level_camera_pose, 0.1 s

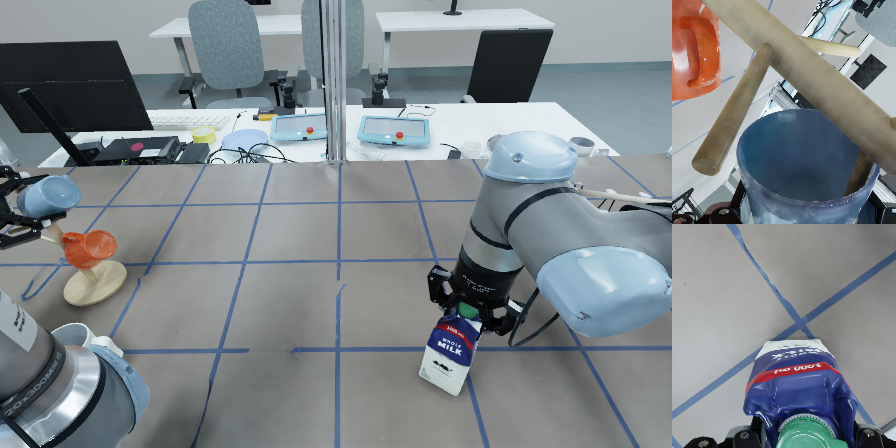R 193 487 294, 0 100 0, 82 0 -58, 49. L -532 365 497, 66 25 71, -37 -71 60, 70. Camera 640, -2 67 74, 100 2 0
R548622323500600500582500442049 L367591374566525571463429560070

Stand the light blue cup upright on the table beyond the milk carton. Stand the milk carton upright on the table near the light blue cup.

R548622323500600500582500442009 L371589374566525571463429559029
